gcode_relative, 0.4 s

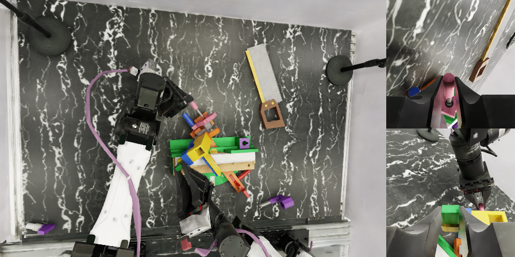R 317 110 170, 76 65 0, 58 -68 44, 22. L 507 81 65, 44 -56 -70, 45 -54 71, 13. Camera 458 179 723, -6 -18 -98, 2 -98 18

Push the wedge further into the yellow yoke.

T1 G91 G1 X-2.7 Y3.1 Z-3.1 A-0.9 B-0.9 C0.2 S14.4
T2 G91 G1 X0.0 Y0.0 Z0.0 A0.0 B0.0 C0.0 S0.0
